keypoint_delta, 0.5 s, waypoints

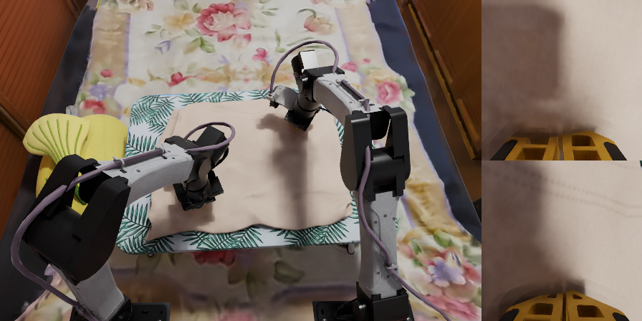R 163 765 566, -4 96 27, 52 -21 83, 0. L -96 766 319, 1 100 7, 92 -3 39, 0. Camera 1065, 0 87 49, 100 0 0

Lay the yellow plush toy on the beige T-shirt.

R541420450475503484521497516 L417431498512497536460499512
